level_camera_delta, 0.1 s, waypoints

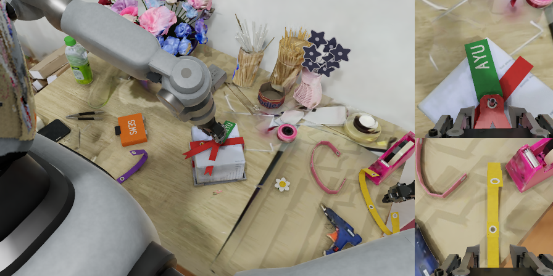R 466 745 352, -4 97 23, 99 0 14, 34. L 22 711 521, 22 94 25, 75 0 -66, 40. Camera 848, 0 81 59, 100 0 0

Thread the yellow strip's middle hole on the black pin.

R500518505500500500499 L497480496500501500501
